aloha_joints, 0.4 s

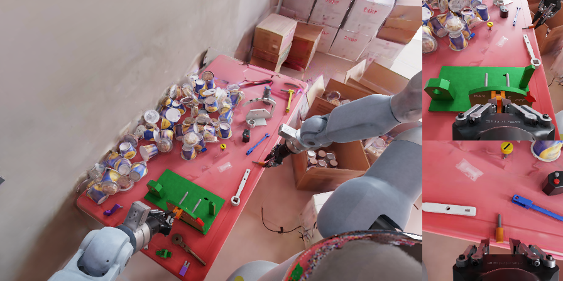R joints -35 -26 -46 111 81 -9 -12, 266 -520 21, 40 11 -91, 26 -97 0, 34. L joints -49 -57 89 -109 -85 25 14, 404 -100 152, 5 -64 -76, -100 -8 0, 9. Camera 149 61 906, 34 -50 -80, -82 -57 0
[-0.863, -0.996, 1.558, -1.896, -1.489, 0.442, 0.249, 0.09, -0.614, -0.453, -0.809, 1.945, 1.418, -0.149, -0.204, 0.33]

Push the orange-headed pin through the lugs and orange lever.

[-0.863, -0.996, 1.558, -1.896, -1.489, 0.442, 0.249, 0.00, -0.617, -0.432, -0.794, 1.931, 1.425, -0.179, -0.202, 0.00]
